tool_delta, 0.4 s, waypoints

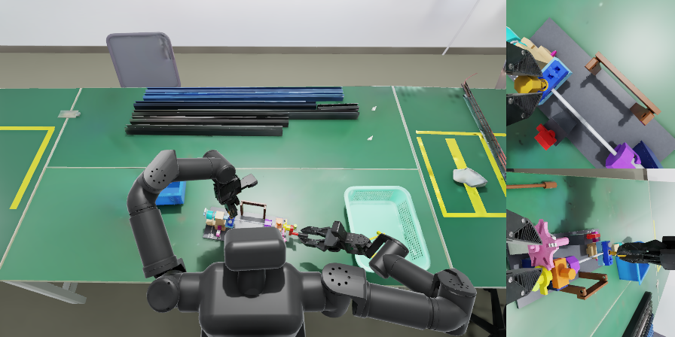R 199 1196 444, -80 50 33, 37 -1 93, 30. L -102 1219 551, 0 100 -1, 57 -1 -82, 22. Camera 1384, 0 84 54, 100 1 0

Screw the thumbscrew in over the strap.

R500500500500500500501 L499501506500500500478
